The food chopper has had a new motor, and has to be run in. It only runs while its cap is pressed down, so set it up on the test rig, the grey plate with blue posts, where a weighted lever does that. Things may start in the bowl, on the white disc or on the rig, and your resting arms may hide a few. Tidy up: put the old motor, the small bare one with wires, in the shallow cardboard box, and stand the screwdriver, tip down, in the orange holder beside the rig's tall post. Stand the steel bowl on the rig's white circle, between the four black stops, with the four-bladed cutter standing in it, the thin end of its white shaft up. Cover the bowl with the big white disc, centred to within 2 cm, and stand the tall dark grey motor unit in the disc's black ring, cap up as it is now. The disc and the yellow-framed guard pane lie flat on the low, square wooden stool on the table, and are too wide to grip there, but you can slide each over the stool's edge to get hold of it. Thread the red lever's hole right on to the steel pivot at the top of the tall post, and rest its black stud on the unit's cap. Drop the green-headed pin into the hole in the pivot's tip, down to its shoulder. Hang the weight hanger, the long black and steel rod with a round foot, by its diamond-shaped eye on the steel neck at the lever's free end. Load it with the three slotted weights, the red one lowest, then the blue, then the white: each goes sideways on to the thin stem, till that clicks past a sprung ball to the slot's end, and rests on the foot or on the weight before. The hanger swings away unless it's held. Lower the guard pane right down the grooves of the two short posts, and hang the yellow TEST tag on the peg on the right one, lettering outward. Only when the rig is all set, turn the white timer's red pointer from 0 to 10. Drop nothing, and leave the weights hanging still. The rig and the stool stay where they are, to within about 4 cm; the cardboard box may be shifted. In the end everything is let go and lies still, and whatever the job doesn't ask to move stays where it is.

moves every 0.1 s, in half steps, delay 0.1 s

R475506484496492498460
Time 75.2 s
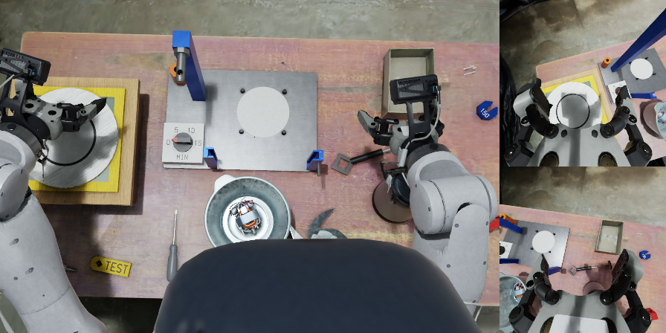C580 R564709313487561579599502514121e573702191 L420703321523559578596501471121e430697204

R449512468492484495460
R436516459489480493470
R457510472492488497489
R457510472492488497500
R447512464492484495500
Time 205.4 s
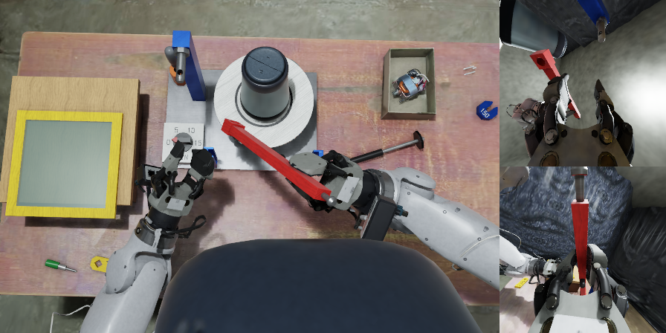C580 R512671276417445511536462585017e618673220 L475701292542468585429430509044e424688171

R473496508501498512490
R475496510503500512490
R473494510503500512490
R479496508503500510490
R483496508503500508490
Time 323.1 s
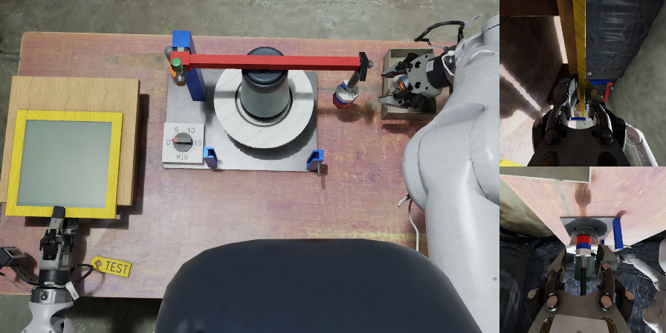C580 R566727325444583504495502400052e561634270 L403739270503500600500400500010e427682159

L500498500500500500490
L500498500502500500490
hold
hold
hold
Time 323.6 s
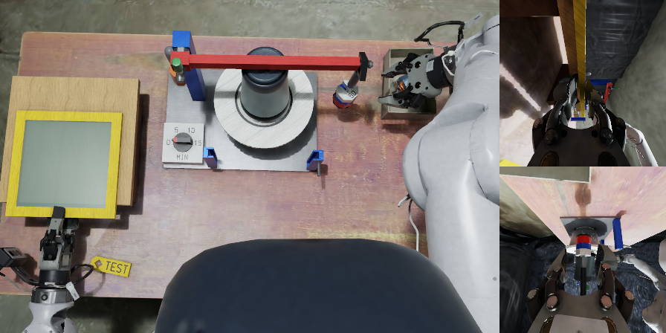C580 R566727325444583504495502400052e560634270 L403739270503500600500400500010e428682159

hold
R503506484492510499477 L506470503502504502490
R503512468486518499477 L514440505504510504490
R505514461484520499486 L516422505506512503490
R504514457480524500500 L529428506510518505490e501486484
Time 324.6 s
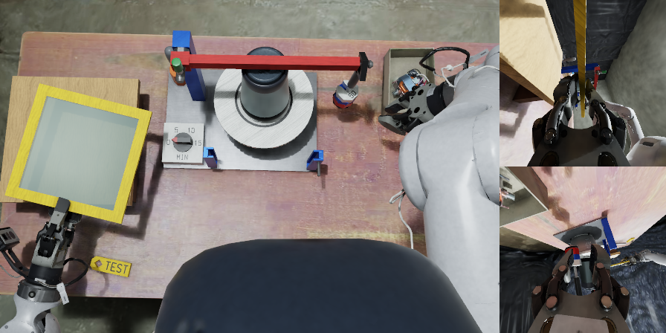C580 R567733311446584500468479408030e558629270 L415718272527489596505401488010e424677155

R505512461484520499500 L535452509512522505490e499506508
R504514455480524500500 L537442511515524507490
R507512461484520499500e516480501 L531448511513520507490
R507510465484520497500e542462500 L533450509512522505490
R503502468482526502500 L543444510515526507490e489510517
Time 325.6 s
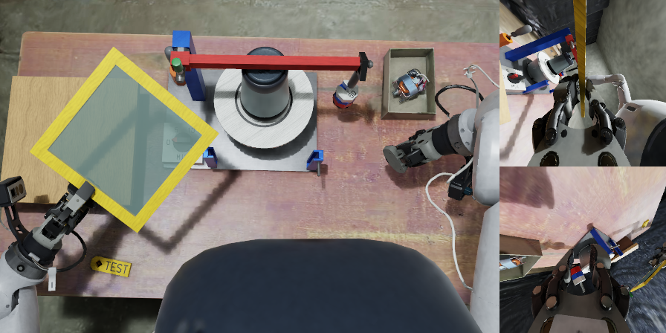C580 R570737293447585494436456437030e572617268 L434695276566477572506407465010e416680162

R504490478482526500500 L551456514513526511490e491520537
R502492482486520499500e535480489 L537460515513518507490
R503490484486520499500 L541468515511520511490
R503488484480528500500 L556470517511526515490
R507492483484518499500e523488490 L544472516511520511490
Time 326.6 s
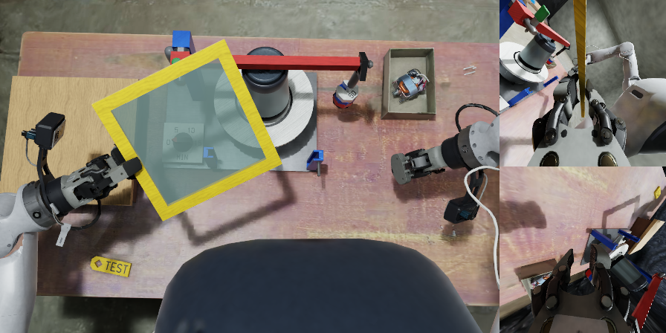C580 R573733285447584489418446481030e583610264 L458683283592487538510416447010e406685182

R499484492476532504500 L562480521514526527490e456490576
R499486494476530502500 L556480519514524527490e454482576
R504488496474530500500 L551482514513524529490
R503486494474530502500e537500483 L547482512515524529490
R503486494476530502500e535500483 L543482510515522529490
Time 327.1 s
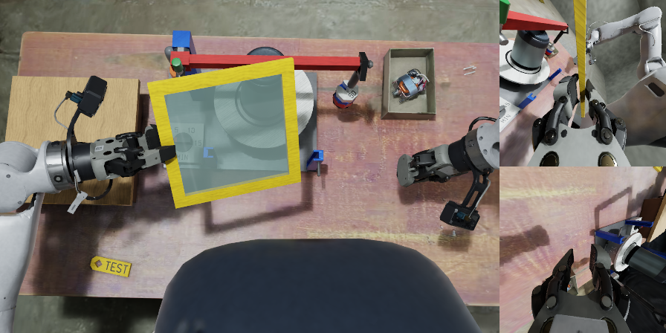C580 R574731281444581483418446518030e592609261 L471681288598508516517425436010e398683200

R502484498476530502500 L539484511515522531490e466466575
R502486498474530500500 L535484507515522531490e464456575
R502486498476530500500 L531486507515520531490
R502484498476530500500 L532488503515520531490
R502484498474530500500 L533486505515518531490e486456573
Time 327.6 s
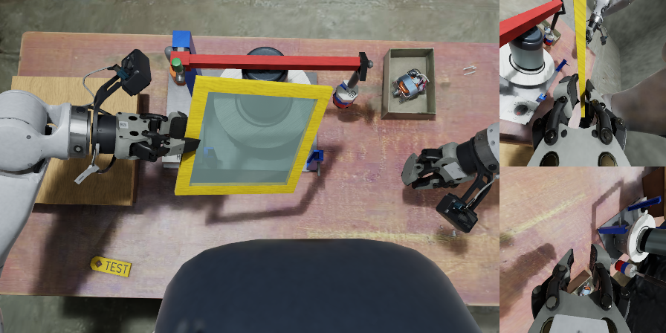C580 R575727280439577481427455552030e597609258 L480679289593536500523439424010e393675219

R502484500474530500500 L531484505515518531490e484446576
R504484500476530500500 L527488506515520533490
R504482500476530498500 L529488506515520533490
R504482500474530498500 L531484507515518531490e516456575
R502482498474530500500e515496489 L531484507515518531490e516446575
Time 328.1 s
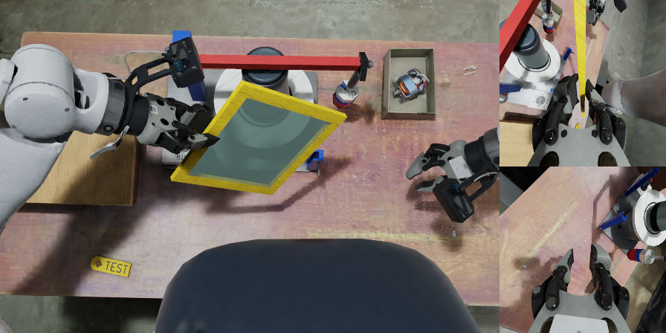C580 R575723279434572480445472579030e599609257 L487678290578562491525456414010e394666237

R504482500474530500500e517496487 L527488508515518533490
R498478502476530500500 L531488507515520531490
R498480504476530500500 L533486505513520529490
R500480500474530500500 L529488508513518533490e522400566
R502482500474530498500 L527488508515518533490e529392562
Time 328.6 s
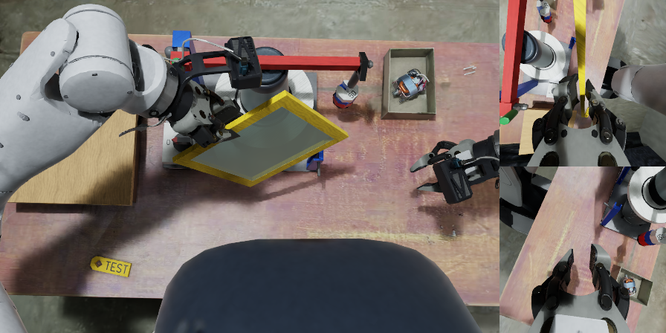C580 R575719279429568482470494595030e601607255 L494676292555583488520473406010e401651255

R500480500474530498500 L527488510515518533490
R500480500474530500500e511488487 L527488510515518533490
R500480502476528498500e513488487 L527488508515518533490
R498480504476530500500 L525490508515518533490
R498478504474530500500 L525490508513518533490e576390522
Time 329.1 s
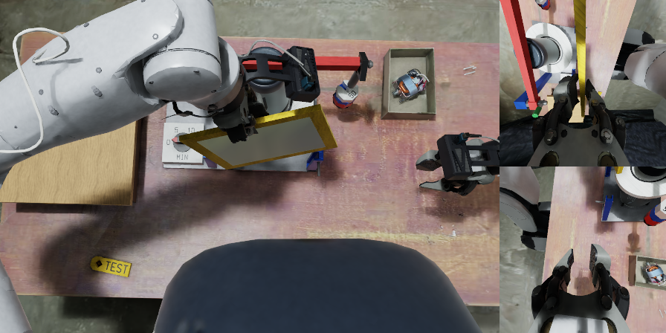C580 R576714279426566486497518598030e602605253 L500674293526596492509489401010e413626268

R502480500474530498500 L525490510513518533490e583392513
R500486500486516497500 L513490511512510521490
R500492500492508499500e475492512 L507504507507504509490
R498492500492510501500e473496516 L504516504503502506490
R500498496490508499500 L506518501503504508490e524466496
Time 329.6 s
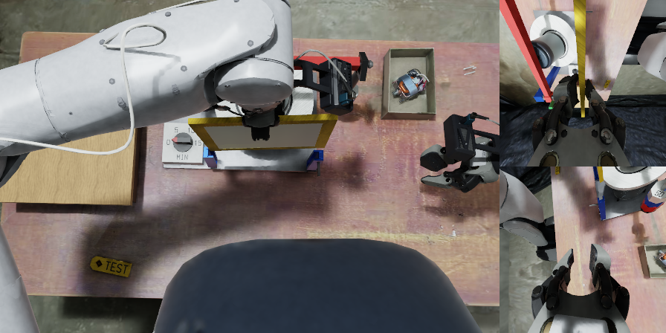C580 R575710281424564490515533593030e599602254 L504674295507600498500498400010e426609270

R500498496492508499500 L506514501503504506490e523456492
R500496500494508499500 L503508506504502506490
R500494498492506499500 L502512504503502506490
R498494500494506501500e481498510 L504512502e524472494
R500496500496506500500e481500510 L504510502502502504490e521464490
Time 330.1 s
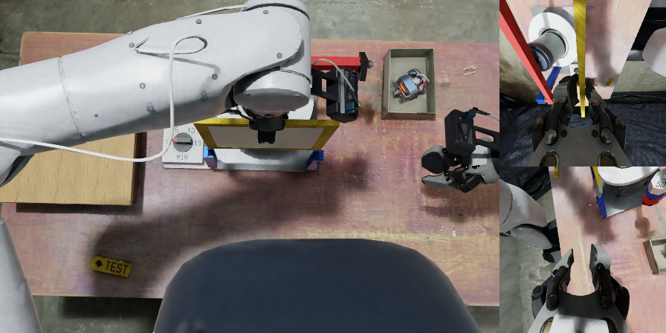C580 R575709280424564490521539590030e596601255 L506678294502600499497499400010e431604270

R500500496 L499502506
hold
hold
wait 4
L502508500496500500490
L502514500494500501490
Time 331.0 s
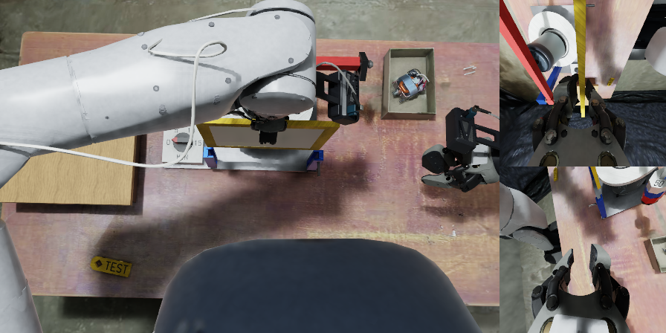C580 R575709280424564491523540589030e594601256 L506678295500600500496500400010e434600269

L500518498492500501490
L498514498494500501490e517476492
L498514498e519466488
L494512504
L496514500
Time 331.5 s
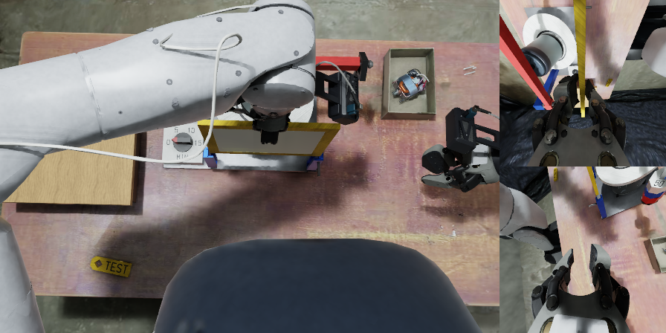C580 R575709280424564491523540589030e594601256 L506682295500600496496496400010e437597268

L500510498
L500506498e510488495
Le508486495
hold
hold
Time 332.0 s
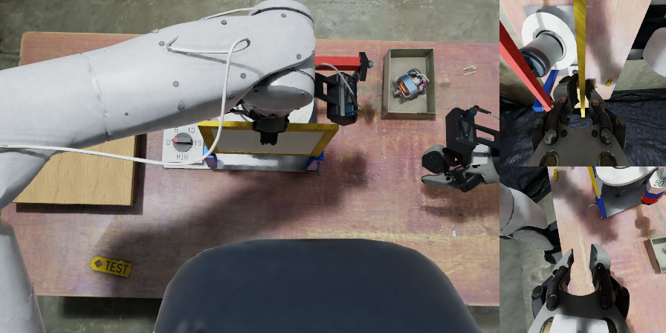C580 R575709280424564491523540589030e594601256 L506683295500600496496496400010e438596268

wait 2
L500504498
L500506500
L500510500
L500514500
L498512500e512488495
L498512498e512488495
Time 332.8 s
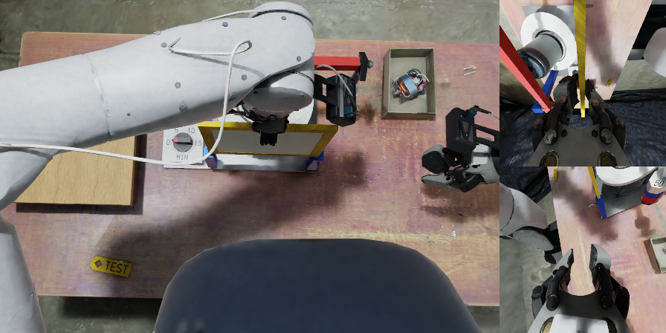C580 R575709280424564491523540589030e594601256 L506685295500600496496496400010e438596268

L496510500
L500514500
L500512500
L500506500
hold
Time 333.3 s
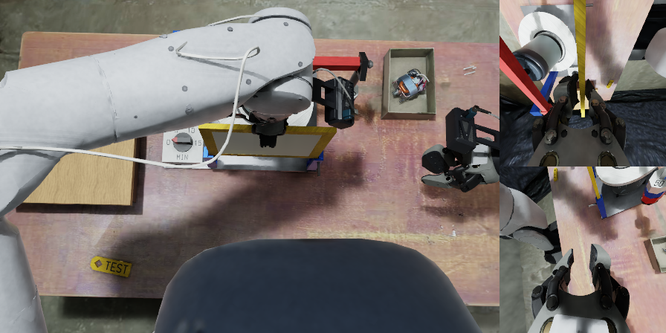C580 R575709280424564491523540589030e594601256 L506688295500600496496496400010e440596267

hold
hold
L500532500
L500562500
L498552496
L498550496
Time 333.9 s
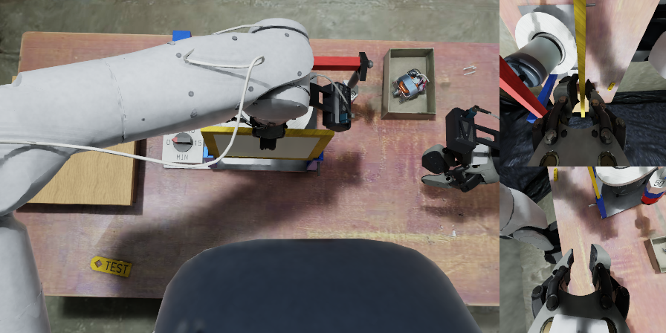C580 R575709280424564491523540589030e594601256 L506695295500600496496496400010e441599269

L500556500
L498550498e501540514
L498540498e499536512
L500538498
L500534498
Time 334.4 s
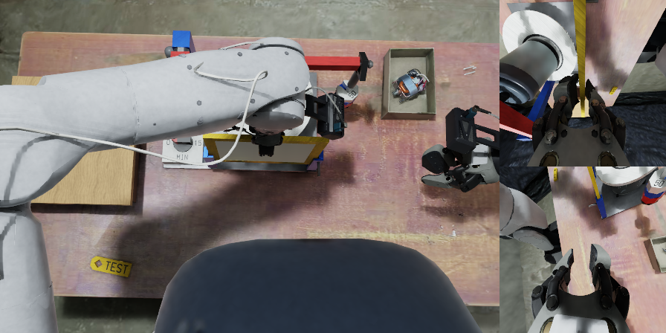C580 R575709280424564491523540589030e594601256 L506706295500600496496496400010e442606271

L500528498
L500522500
L500518500
L500510500
L498510500
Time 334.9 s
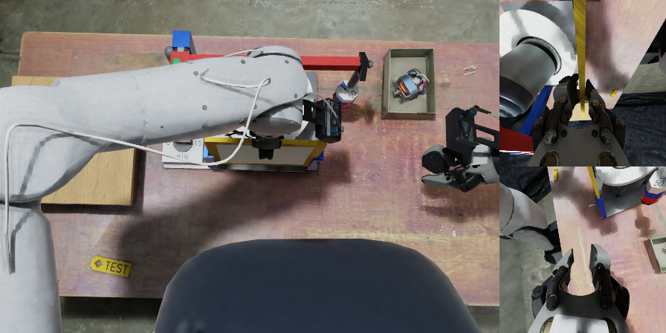C580 R575709280424564491523540589030e594601256 L506712295500600496496496400010e443610272

L500512500
L500514498
L500514500
L498510500
L498504500
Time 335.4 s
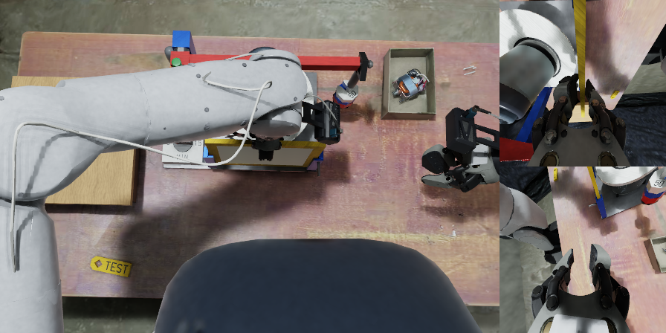C580 R575709280424564491523540589030e594601256 L506715295500600496496496400010e443611273

hold
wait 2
L500502500500500500516
L500502500500500500516
L500500500500500500514
hold
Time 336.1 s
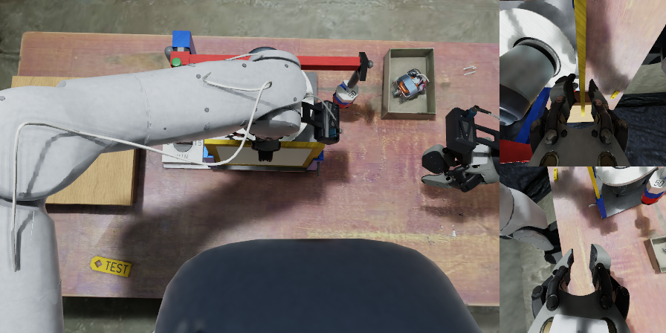C580 R575709280424564491523540589030e594601256 L506715295500600496496496400023e443611273

hold
hold
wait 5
L496464496500496500520
L490426495500490500520
L475432490502476500513
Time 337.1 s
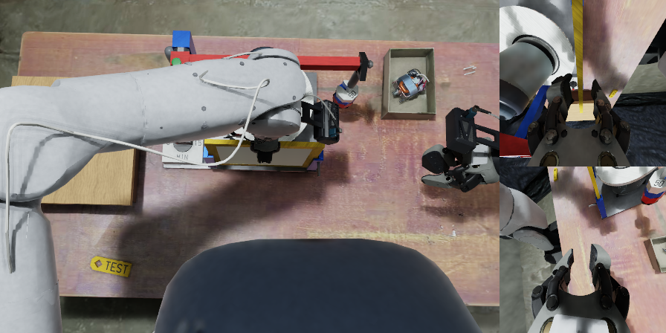C580 R575709280424564491523540589030e594601256 L505711294500600495499495400038e441610272

L462460479500466500500
L453480470498464502500e439492491
L451484472500462502500e439496489
L455486468498462500500
L455484468500462500500
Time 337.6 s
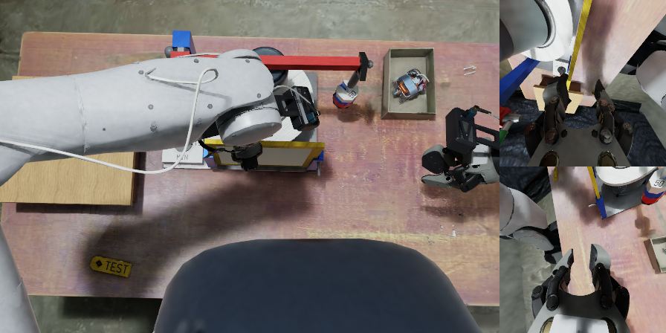C580 R575709280424564491523540589030e594601256 L495702289500600496531496405045e428604269

L455486470500462500500
L453486470500464500500
L453486470500464500500
L455484470500462500500e440506475
L455486470500462500500e440510475
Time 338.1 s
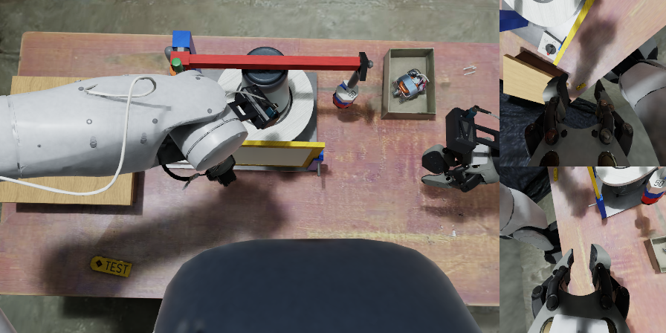C580 R575709280424564491523540589030e594601256 L483698282501600497563497422045e415601263

L457486468498462500500
L459486471498462500500
L462486475500462500500
L468490477500462500500
L472492480500462500500
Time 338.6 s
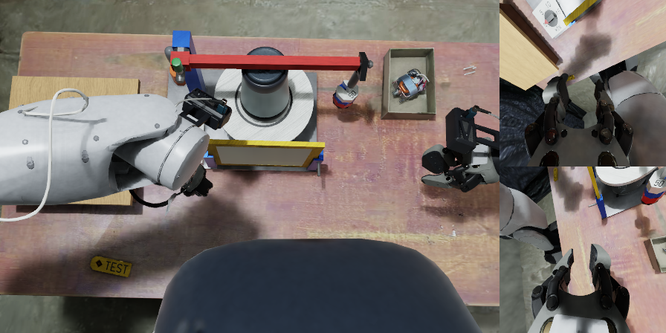C580 R575709280424564491523540589030e594601256 L473695275501600497587498450045e402602256

L481492486500462500500
L485494487500464500500
L491498491500464500500
L495500492500462500500
L492500499500462502500
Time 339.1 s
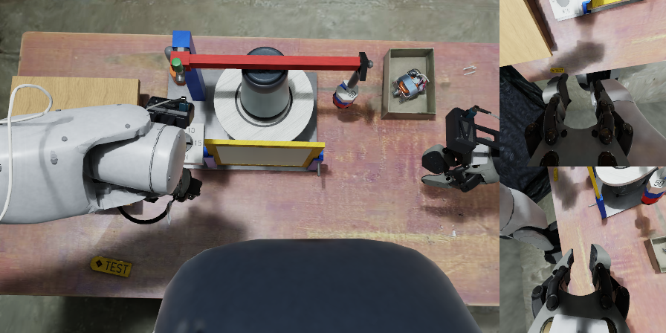C580 R575709280424564491523540589030e594601256 L469694272503600497599497484045e396602252

L488502499502462504500
L482512496502462504500e519458486
L477520490500462504500
L466532481498462502500
L459544471498462500500e483504487
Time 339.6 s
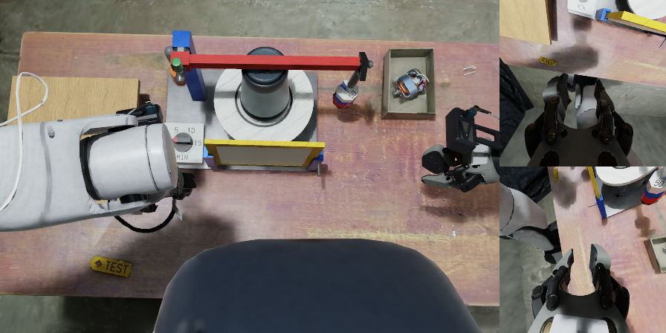C580 R575709280424564491523540589030e594601256 L465697271502600500598498521045e400592249

L455552464498466500500e491494487
L451550468498472504500
L457546470498474502500
L459548469498474500500
L457550464496472500500e498500498
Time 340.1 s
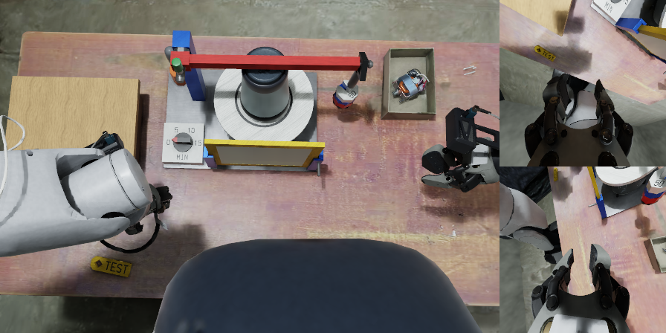C580 R575709280424564491523540589030e594601256 L455709264502600501588498548045e395594246

L459546465496474502500e504496502
L451546470498476504500
L455550468498472500500
L459548465496474502500
L461546467498474502500
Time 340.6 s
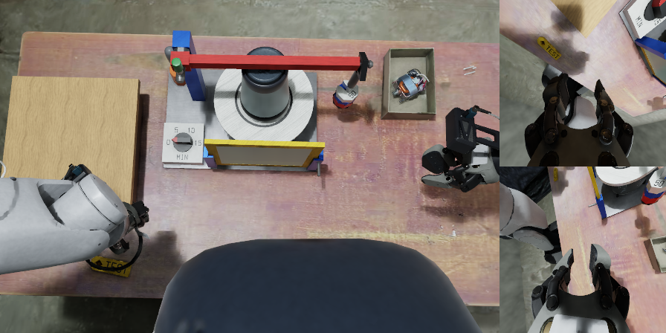C580 R575709280424564491523540589030e594601256 L444721258501600501574499568045e391599244

L459550467498472500500
L459548465496474500500
L457548470498474502500
L455550470500472502500
L457546470498474500500
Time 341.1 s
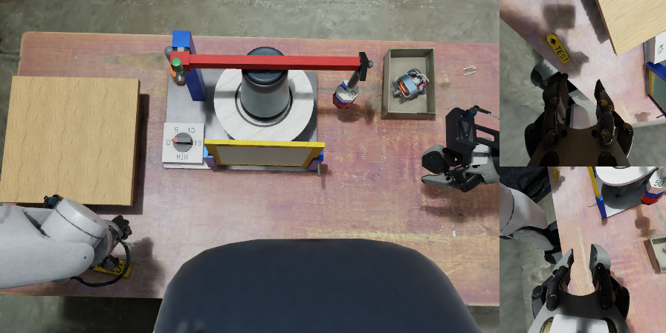C580 R575709280424564491523540589030e594601256 L434733251501600501555499583045e385607241

L457548470498474500500
L457548472498474500500
L459544469496476502500
L476528480498484502500
L481522484498488500500
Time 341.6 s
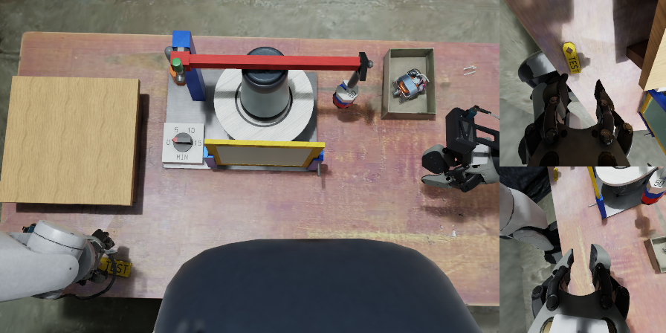C580 R575709280424564491523540589030e594601256 L425744245500600500536500593045e380615236

L479522486500486500500
L479524486500488500500
L483520487498490500500
L487514491500492500500
L491512493500494500500
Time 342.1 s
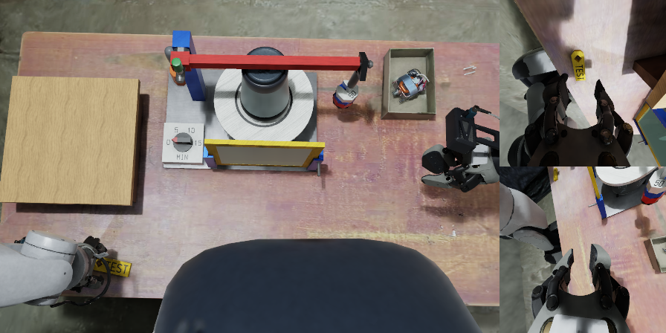C580 R575709280424564491523540589030e594601256 L420749242500600500526500596045e378618234

L491510491498494500500
L492510495500494500500
L492510495500494500500
L491510493500494500500
L496506496
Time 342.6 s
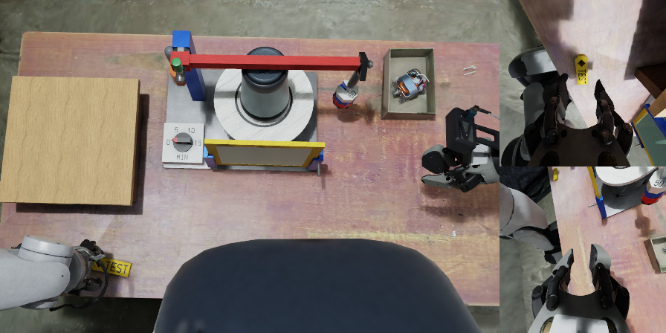C580 R575709280424564491523540589030e594601256 L418752240500600500522500598045e378620233

hold
hold
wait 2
L500524502
L498544502
L497546494
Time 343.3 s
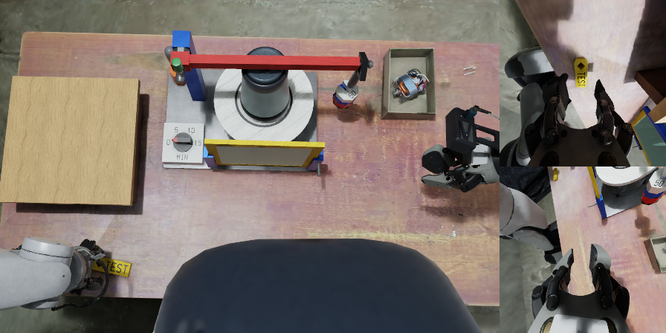C580 R575709280424564491523540589030e594601256 L418755241500600501520499598045e378622234

L499526492
L502520496
L502522500
L500522498
L500516496
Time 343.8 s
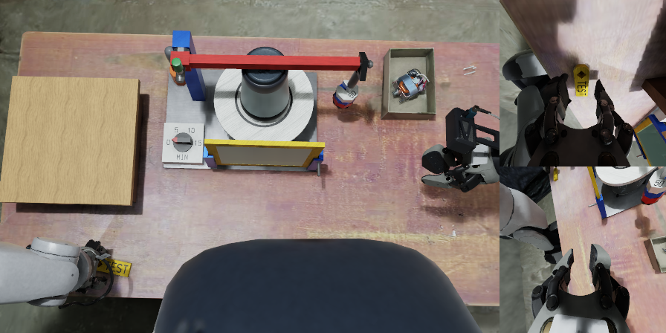C580 R575709280424564491523540589030e594601256 L418763240500600501520499598045e381628240

L500514498
L500514500
L500514500
L500512498
L500512498
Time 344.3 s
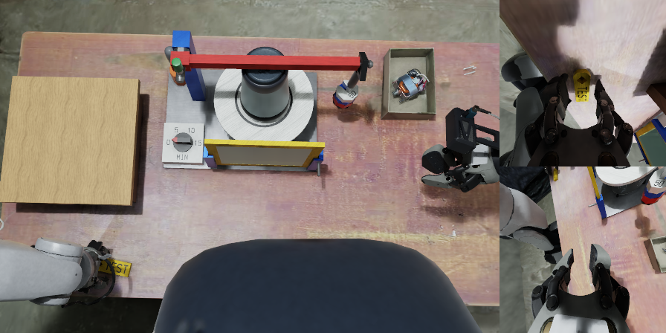C580 R575709280424564491523540589030e594601256 L417766240500600501520499598045e383631242

L502508500
L502504500500502500460
L500500500500502500460
L500500500500500500468
L500500500500500500471
